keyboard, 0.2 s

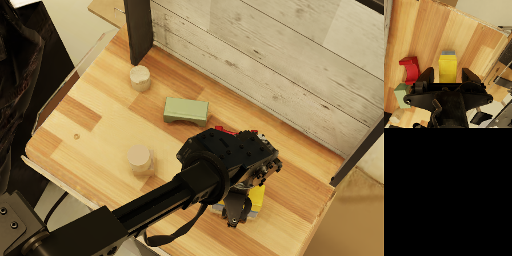R 57 706 184, 0 100 0, -20 0 -98, 51. Camera 771, 0 93 36, 100 0 0

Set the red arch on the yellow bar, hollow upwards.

> a2 r19 w3
